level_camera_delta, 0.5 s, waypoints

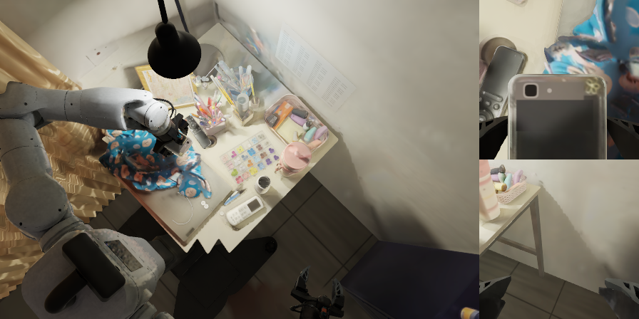R 244 1002 -165, 34 57 74, 92 -4 -40, 79. L -216 1082 266, 16 98 -13, -53 -2 -85, 75. Camera 1172, 0 98 19, 100 0 0

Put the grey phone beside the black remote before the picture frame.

L489520581502465499487
